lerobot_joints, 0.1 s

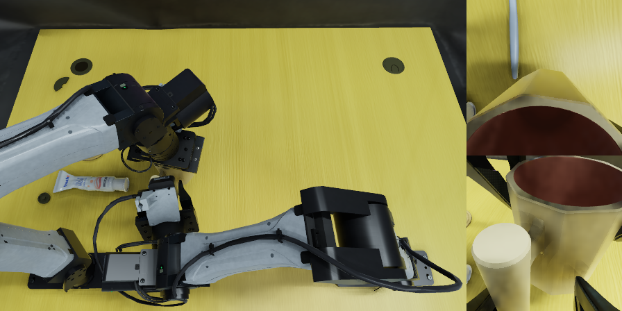R joints 93 121 83 -34 70 69, 138 124 111, 93 15 -33, 17 -98 3, 49. L joints -51 83 69 -67 -10 -38, 198 115 139, 23 -1 -97, -20 -98 -4, 80. Camera -80 0 720, 43 -1 -90, -1 -100 0
{"right_j1.pos": 92.5, "right_j2.pos": 121.1, "right_j3.pos": 83.1, "right_j4.pos": -33.8, "right_j5.pos": 69.5, "right_j6.pos": 68.7, "right_grip.pos": 50, "left_j1.pos": -50.7, "left_j2.pos": 82.5, "left_j3.pos": 68.7, "left_j4.pos": -66.9, "left_j5.pos": -9.9, "left_j6.pos": -38.1, "left_grip.pos": 82}

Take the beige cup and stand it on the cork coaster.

{"right_j1.pos": 92.6, "right_j2.pos": 120.8, "right_j3.pos": 82.8, "right_j4.pos": -32.9, "right_j5.pos": 68.4, "right_j6.pos": 68.3, "right_grip.pos": 51, "left_j1.pos": -50.8, "left_j2.pos": 82.4, "left_j3.pos": 69.5, "left_j4.pos": -66.6, "left_j5.pos": -9.5, "left_j6.pos": -39.3, "left_grip.pos": 40}
